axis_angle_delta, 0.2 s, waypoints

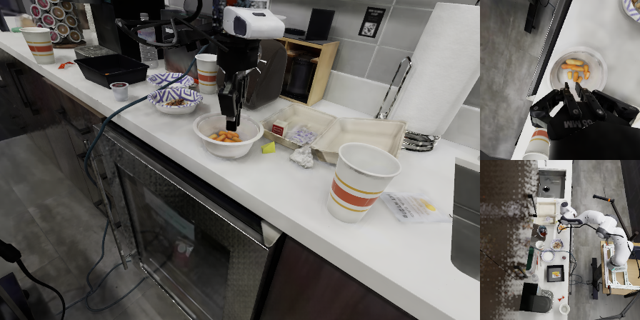R 565 -399 74, 0 -4 -100, 91 42 -1, 23. Camera 207 -687 304, 66 48 -58, 64 -76 10

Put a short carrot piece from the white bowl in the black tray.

position: -0.2 0.0 -0.2; rotation: 0.98 -0.09 0.16 2.3; gripper: 2.3
